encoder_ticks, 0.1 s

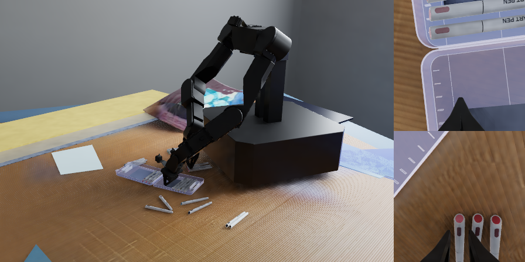R joints -38 5 95 -62 -98 -57 30, 319 -13 34, 0 0 -100, 0 -100 0, 19. L joints 33 -4 -32 25 -4 -30 -21, 483 96 15, 30 -31 -90, -79 -61 -6, 0. Camera 908 1682 881, -32 -88 -34, -94 35 0
1620,2101,3125,1342,927,1399,2391,19,2421,2002,1678,2337,2000,1712,1815,0

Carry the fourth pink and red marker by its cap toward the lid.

1623,2101,3126,1341,928,1400,2388,18,2420,2005,1680,2330,2002,1712,1799,0
